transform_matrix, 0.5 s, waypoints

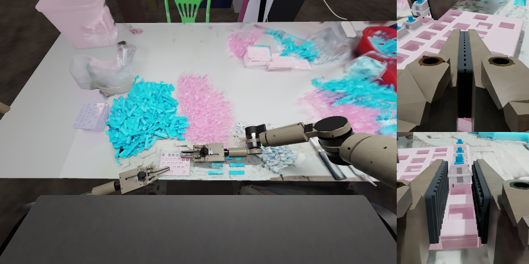R 336 70 24, 1 98 -18, 100 -2 -5, 14. L 269 148 24, 36 -91 -20, -93 -37 0, 0. Base. Head 0 66. Camera 172 2 640, 41 1 -91, 0 -100 -1
right matrix: 0.050 0.999 0.014 0.336 0.177 -0.023 0.984 0.070 0.983 -0.046 -0.178 0.024; gripper: 0.014
left matrix: 0.077 -0.931 0.358 0.269 -0.189 -0.366 -0.911 0.148 0.979 0.002 -0.204 0.024; gripper: 0.000
base: 0.000 0.000 0.000
head: 0.000 1.150

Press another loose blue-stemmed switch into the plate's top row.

right matrix: 0.053 0.999 0.013 0.336 0.179 -0.023 0.984 0.070 0.982 -0.050 -0.180 0.024; gripper: 0.029
left matrix: 0.073 -0.931 0.359 0.269 -0.200 -0.366 -0.909 0.147 0.977 -0.006 -0.213 0.024
head: 0.000 1.148
